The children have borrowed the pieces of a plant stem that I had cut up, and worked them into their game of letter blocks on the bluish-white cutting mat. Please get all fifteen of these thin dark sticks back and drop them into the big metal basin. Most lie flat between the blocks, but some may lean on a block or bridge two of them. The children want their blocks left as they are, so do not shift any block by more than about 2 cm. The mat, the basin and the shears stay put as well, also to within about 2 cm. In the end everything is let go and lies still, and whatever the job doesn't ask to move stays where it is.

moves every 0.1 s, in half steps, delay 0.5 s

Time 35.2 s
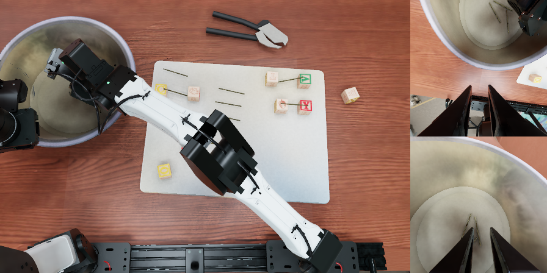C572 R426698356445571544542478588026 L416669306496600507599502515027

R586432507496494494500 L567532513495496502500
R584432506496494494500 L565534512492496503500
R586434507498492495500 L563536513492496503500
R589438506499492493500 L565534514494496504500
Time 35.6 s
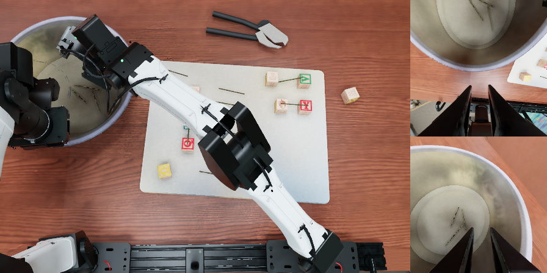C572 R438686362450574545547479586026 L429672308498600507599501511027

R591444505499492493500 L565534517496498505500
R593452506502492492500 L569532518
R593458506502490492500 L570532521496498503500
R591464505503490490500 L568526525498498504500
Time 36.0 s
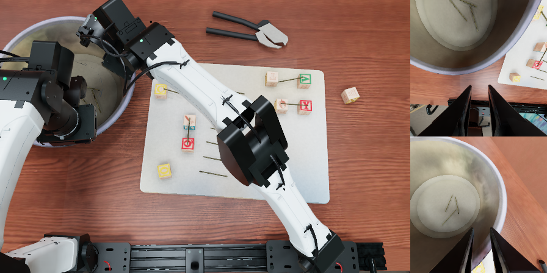C572 R451681364455580540546482587026 L440674311500600506600500508027

R590468506503488490500 L570522530501500503500
R591472505503488488500 L575522533502500501500
R591472505505488489500 L577524533502500501500
R592474503505488489500 L577528529499500502500
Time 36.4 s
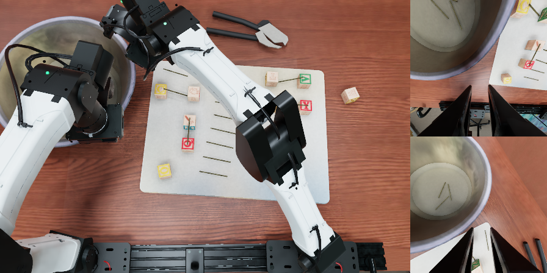C572 R466679366461584537545482588026 L452679312500600503600500506027

R595474502505488489500 L578528527499502502500
R595476502504490487500 L578530527500502500500
R595478502504490487500 L578532527500504500500
R595480502505490485500 L577536524
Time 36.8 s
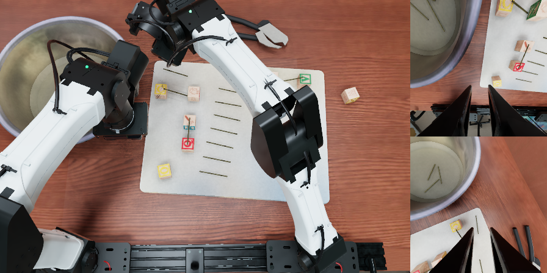C572 R480680368467588535542481589026 L463682315500600502600500503027

R596480500505490485500 L576538522499504502500
R599480502506490483500 L570542521499504502500
R598480501507490481500 L565546521500504500500
R591480500507490481500 L558546517500504500500
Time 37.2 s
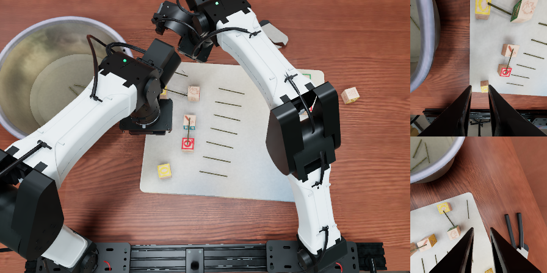C572 R494681370473591533538479590026 L474686318499600500600501500027

R569476496507492486500 L545536513
R560476496506492487500 L531536509
R554474495505494489500 L522536509
R552474494505494489500 L517540506
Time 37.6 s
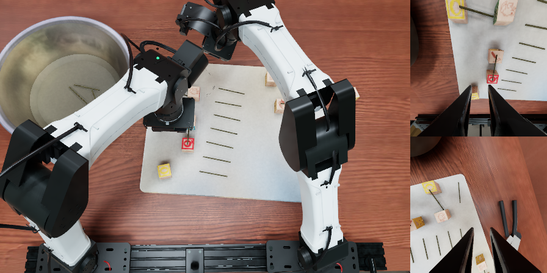C572 R508683372479593531535477591026 L484692322499600499600501496027

R550476493506496492500 L513542500
R542476492506496492500 L509542495496500505500
R537472493505496494500 L506540492496500505500
R533470496507496495500 L506540492496500505500
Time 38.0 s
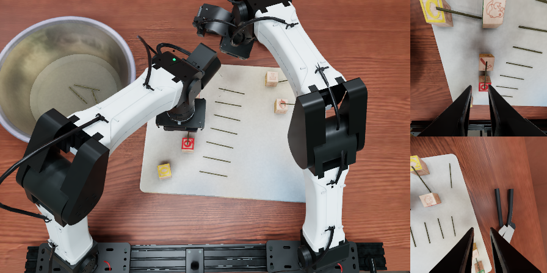C572 R518685373485594531531475592026 L490696324499600500600501495027

R534470494507496495500 L505540489496500505500
R534472494507496495500 L503542488495500506500
R530472493506496496500 L504542487495500506500
R525470494506498496500 L503536488496500505500
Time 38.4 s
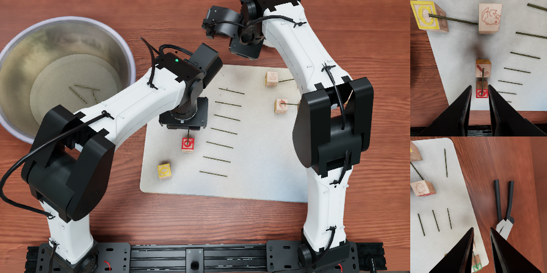C572 R523686373489595530529474592026 L491699325500600501600500495027

R519468494505498498500 L503532486496500505500
R516468495507498499500 L503530486496500505500
R514468494507498499500 L502528487496500505500
R514468494507498499500 L502526487496500505500
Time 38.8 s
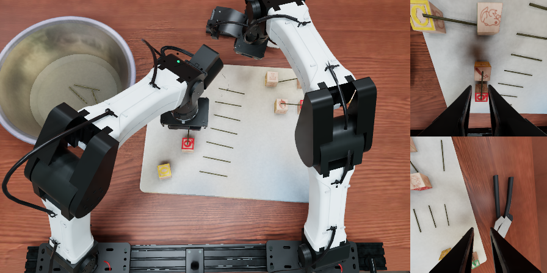C572 R526686373491595530528473592026 L491700326501600501600499495027

R514468494507498499500 L503526488496500505500
R513472497 L502524487496500505500
R508484497 L502516492
R504500497 L499506497
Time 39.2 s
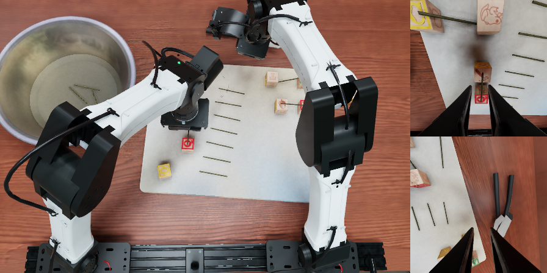C572 R528686373491595530527473592026 L491702326501600501600500495027

R501506498
R500504500
hold
hold
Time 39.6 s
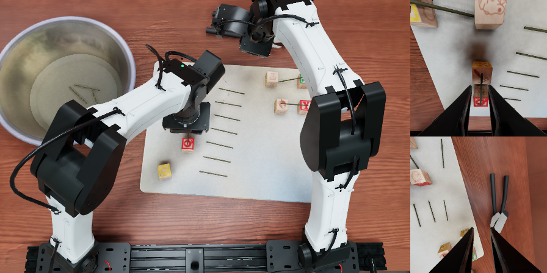C572 R529682373491594533526470592026 L492705324499600499600501495027

L500498500500500500495
L500494500500500500495
L500494500500500500495
L500496500500500500495
L499494502500500500495
L500494500500500500495
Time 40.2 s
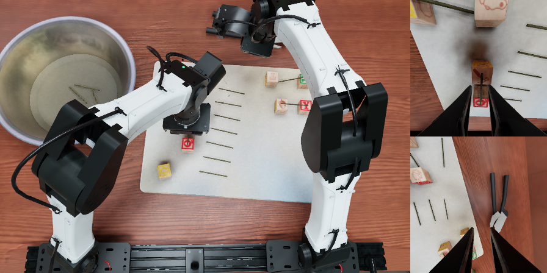C572 R529682372491594533526470592026 L492705324499600499600501495026

L500494500500500500495
L501494503501500498495
L501496503501500498495
L501496503501500498495
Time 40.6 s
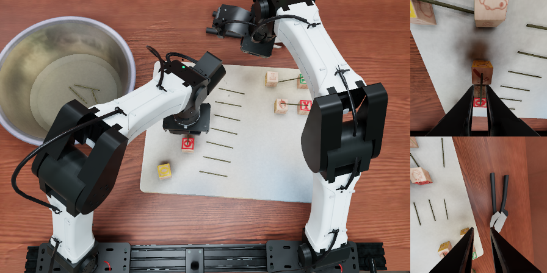C572 R529682372491594533526470592026 L492705324499600499600501495018

L501496503500500500495
L501496503500500500495
L500496504
L502496505
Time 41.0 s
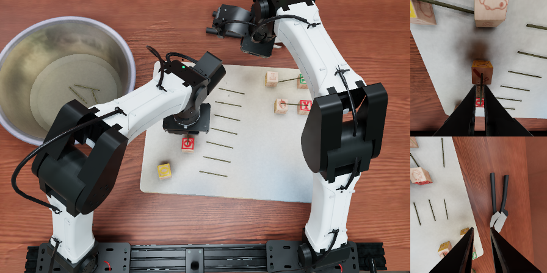C572 R529682372491594533526470592026 L492705324499600499600501495012

L502496505
L501496503503500499509
hold
hold
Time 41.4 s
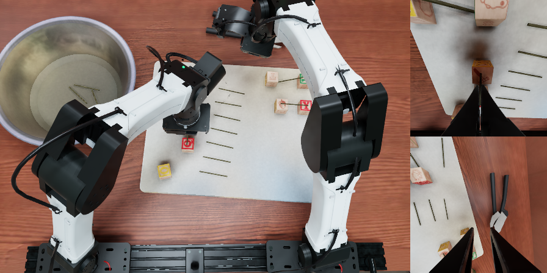C572 R529682372491594533526470592026 L492705324499600498600501495003

hold
R497504496496500500500 L501492503
R495508491491502500500 L504486506504500497500
R491512487488502501500 L506474510
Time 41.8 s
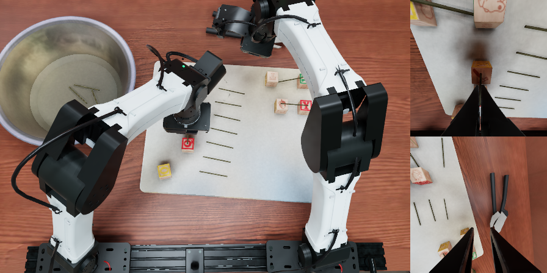C572 R529682372491594533526470592026 L492705324499600499600501495004

R487516485487504500500 L508462511506500496500
R485518481484504501500 L513442515508500493500
R482518482484504501500 L514426520511500492500
R478518482486504502500 L489418522508502493500
R474518481487502500500 L463422520504504495500
R470518479487502500500 L443430517501504498500
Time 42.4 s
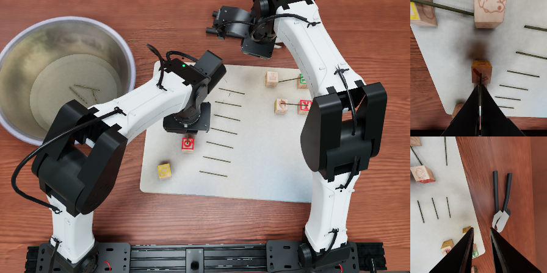C572 R530682371492595529526474593026 L492704325499600499600501495004

R469516481487502500500 L434436526503506499500
R471516481488502501500 L432440529504510497500
R473516482489500499500 L431442531504512497500
R475516479489500499500 L429448532504512497500
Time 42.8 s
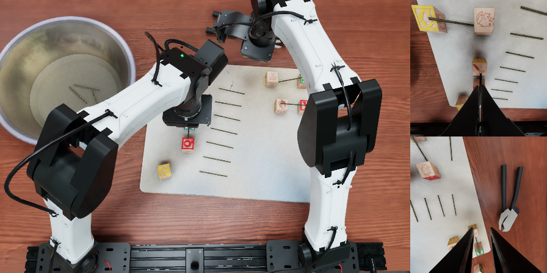C572 R530685368494598521527481594026 L492695326499600499600500495004

R472518480489500499500 L428450534505514498500
R474518481489500499500 L430454530505514498500
R475520479487500498500 L426460533505514498500
R476522477488500497500 L423466534505514498500
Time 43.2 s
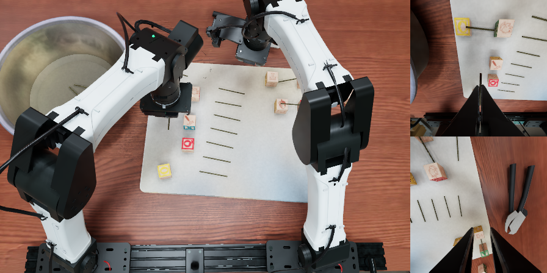C572 R528687365495599516527486595026 L480687328498600496600502495004

R476522477490500497500 L420470536505514498500
R475524474488500497500 L421488535504516500500
R479530470487500496500 L422508533504516502500
R481538466485500495500 L422524531503516504500
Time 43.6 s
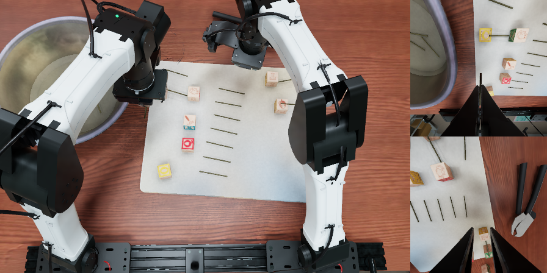C572 R526688362496599511526490596026 L468681332498600495600501492004

R483544467487500496500 L425542530501516503500
R486552464485500495500 L427560526498516504500
R488562465485500495500 L431576517495514506500
R487564471487502496500 L437580509493514505500
